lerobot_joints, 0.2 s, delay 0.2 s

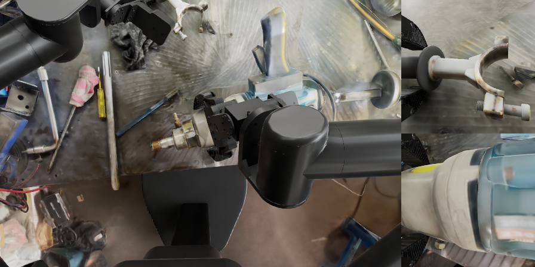R joints -102 -48 89 -139 119 -67 -39, 294 -62 48, -8 30 -95, -96 -26 -1, 94. L joints 71 154 57 -83 18 10 -29, 646 39 28, 49 -34 -80, -60 54 -59, 55. Camera 303 -56 716, -3 1 -100, -3 -100 -1
{"right_j1.pos": -102.4, "right_j2.pos": -48.3, "right_j3.pos": 89.3, "right_j4.pos": -139.4, "right_j5.pos": 119.1, "right_j6.pos": -67.5, "right_j7.pos": -38.9, "right_grip.pos": 90, "left_j1.pos": 71.5, "left_j2.pos": 154.1, "left_j3.pos": 56.5, "left_j4.pos": -82.7, "left_j5.pos": 17.5, "left_j6.pos": 10.5, "left_j7.pos": -29.4, "left_grip.pos": 52}

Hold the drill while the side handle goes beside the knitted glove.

{"right_j1.pos": -102.4, "right_j2.pos": -48.3, "right_j3.pos": 89.3, "right_j4.pos": -139.4, "right_j5.pos": 119.1, "right_j6.pos": -67.5, "right_j7.pos": -38.9, "right_grip.pos": 66, "left_j1.pos": 71.5, "left_j2.pos": 154.2, "left_j3.pos": 56.5, "left_j4.pos": -82.4, "left_j5.pos": 17.5, "left_j6.pos": 10.4, "left_j7.pos": -29.0, "left_grip.pos": 24}
